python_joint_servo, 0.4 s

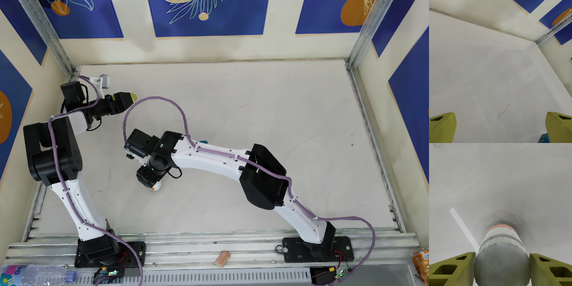R joints 66 133 117 -52 -1 11, 226 190 78, 14 36 -92, 82 -56 -9, 41. L joints 15 116 69 10 64 -11, 489 274 132, 56 -78 -27, -46 -57 68, 69. Camera -178 -11 956, 50 0 -86, -2 -100 -2
right.servo_j([1.147, 2.313, 2.035, -0.899, -0.018, 0.197])
right.gripper.move(0.041)
left.servo_j([0.261, 2.023, 1.204, 0.182, 1.125, -0.190])
left.gripper.move(0.069)

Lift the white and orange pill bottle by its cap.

right.servo_j([0.901, 1.917, 1.437, -0.411, -0.421, 0.463])
right.gripper.move(0.030)
left.servo_j([0.239, 2.001, 1.137, 0.292, 1.145, -0.357])
left.gripper.move(0.070)
